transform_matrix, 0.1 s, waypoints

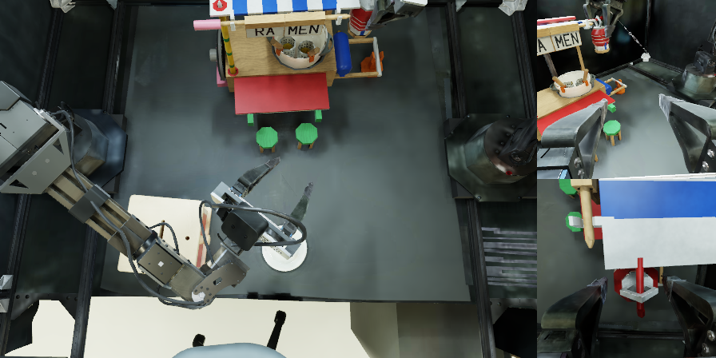R 186 -133 286, -3 33 -94, 100 8 0, 59. L -107 -4 267, 79 -61 -7, -61 -79 0, 56. Camera -239 26 818, 22 1 -97, 2 -100 -1
right matrix: -0.077 0.997 -0.028 0.186 0.939 0.082 0.333 -0.133 0.334 -0.001 -0.943 0.286; gripper: 0.059
left matrix: 0.060 -0.609 0.791 -0.107 -0.042 -0.793 -0.607 -0.004 0.997 0.004 -0.073 0.267; gripper: 0.056

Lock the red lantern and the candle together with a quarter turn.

right matrix: -0.076 0.997 -0.034 0.188 0.938 0.083 0.338 -0.142 0.339 -0.006 -0.941 0.311; gripper: 0.060
left matrix: 0.060 -0.611 0.789 -0.107 -0.048 -0.792 -0.609 -0.004 0.997 -0.001 -0.077 0.267
